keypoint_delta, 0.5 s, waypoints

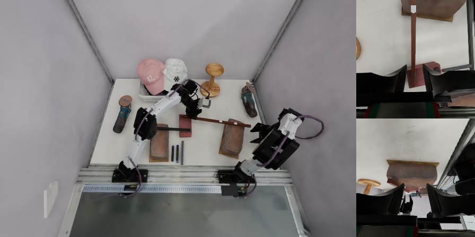R 423 839 374, -23 97 5, -23 -1 -97, 65. L 104 845 527, 64 75 -15, -18 -4 -98, 43. Camera 964, -1 86 51, 100 1 0

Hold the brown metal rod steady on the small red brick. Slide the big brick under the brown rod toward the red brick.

R500500500501500504499500495 L503510503507491492514489500
